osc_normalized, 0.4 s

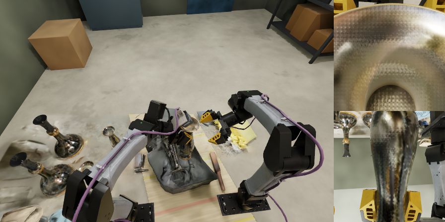R 259 -118 538, -10 88 -47, -99 -10 2, 93. L 250 -31 552, 5 -87 -49, -99 -10 8, 45. Camera -86 77 1118, 64 -4 -77, -10 -99 -3

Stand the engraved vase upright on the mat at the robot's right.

[0.013, -0.001, 0.005, -0.008, -0.025, 0.008, -1.00, 0.007, -0.002, 0.004, -0.001, -0.004, 0.000, 1.00]
